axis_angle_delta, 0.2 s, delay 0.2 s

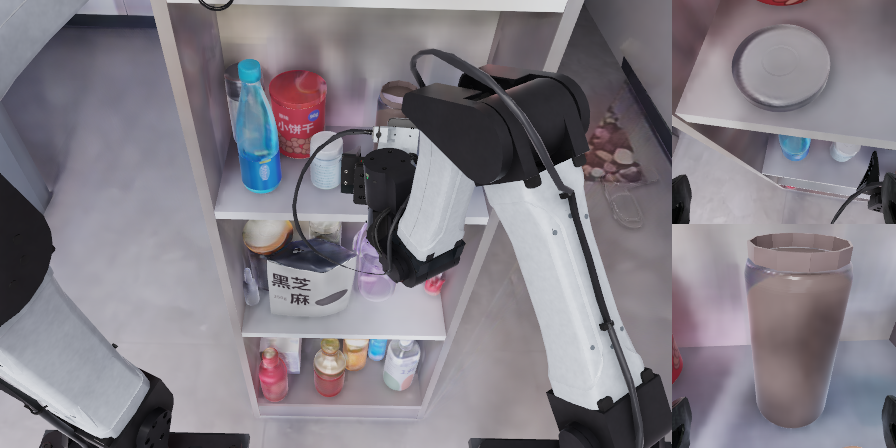R 465 -54 -281, 98 -8 -18, -8 -100 2, 95. L 372 136 31, 73 16 -67, 17 -98 -6, 95. Camera -156 36 283, 65 -1 -76, 1 -100 2

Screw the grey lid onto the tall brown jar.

right position: 0.1 -0.3 -0.1; rotation: 0.27 0.02 -0.96 0.8; gripper: 9.6
left position: 2.9 0.1 3.5; rotation: -0.50 0.48 0.72 6.5; gripper: 9.5
